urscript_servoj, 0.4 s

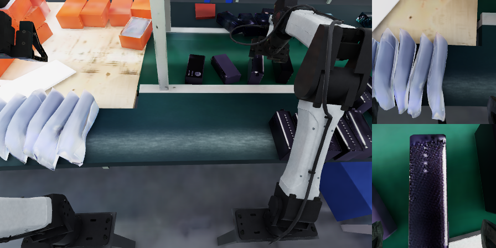R joints -8 131 115 -43 3 5, 564 -349 103, 51 -12 -85, -24 -97 -1, 87. L joints 13 77 99 -84 5 10, 277 311 313, 48 2 -88, 3 -100 0, 98. Camera -64 -7 563, 57 -5 -82, -4 -100 3
servoj([-0.1464, 2.2893, 2.0060, -0.7444, 0.0450, 0.0939]) # right
rq_move(29) # right
servoj([0.2301, 1.3455, 1.7296, -1.4591, 0.0924, 0.1800]) # left
rq_move(0) # left

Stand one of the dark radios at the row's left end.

servoj([-0.1400, 2.4721, 2.1158, -0.6797, 0.0481, 0.0982]) # right
rq_move(33) # right
